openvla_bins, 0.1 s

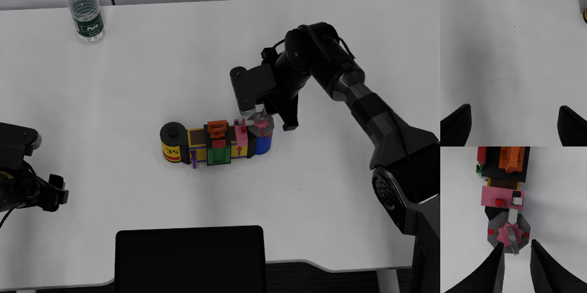R 78 -70 1152, -26 37 89, -24 -92 31, 20. L -291 60 1055, 11 -2 99, 98 19 -11, 68. Camera 1144, 0 -45 -89

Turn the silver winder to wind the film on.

128 128 128 128 128 128 55 128 128 128 128 128 128 175
